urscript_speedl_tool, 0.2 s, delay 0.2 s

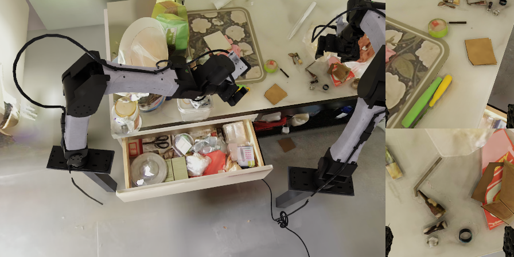R 510 802 649, 2 99 16, 99 1 -17, 90. L 154 753 511, 65 58 49, 58 4 -82, 94. Camera 1340, 2 91 41, 100 -2 0

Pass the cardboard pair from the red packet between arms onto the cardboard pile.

speedl(in_tool([0.063, 0.049, 0.008, -0.09, -0.07, 0.36]), a=5) # right
rq_move(12) # right
speedl(in_tool([-0.029, 0.095, 0.202, 0.05, 0.09, 0.00]), a=5) # left
rq_move(0) # left
